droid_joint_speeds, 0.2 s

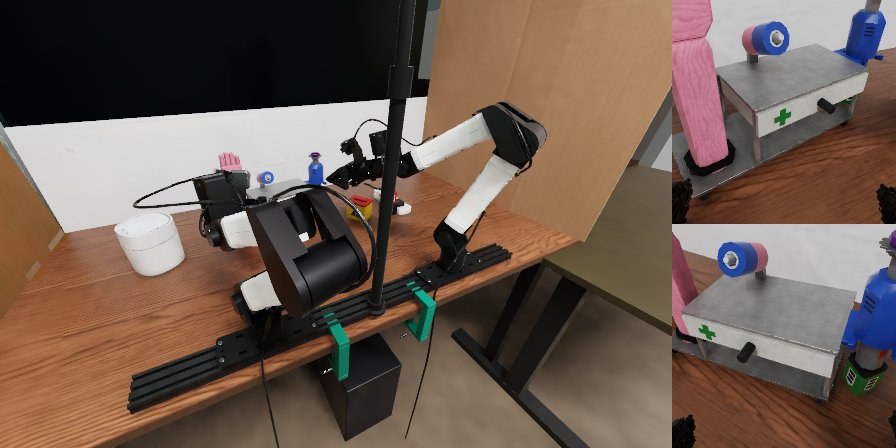R joints 23 69 34 18 -10 -3, 348 -73 224, 80 52 -31, 54 -84 0, 84. L joints 16 42 15 12 41 10, 282 214 213, 87 -44 -21, -45 -90 0, 76. Camera -386 284 528, 77 -37 -51, -43 -90 0

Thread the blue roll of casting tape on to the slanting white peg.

[0.00, 0.00, 0.02, -0.02, 0.00, 0.00, 0.11, 0.00, 0.00, 0.00, 0.00, 0.00, 0.00, 0.20]
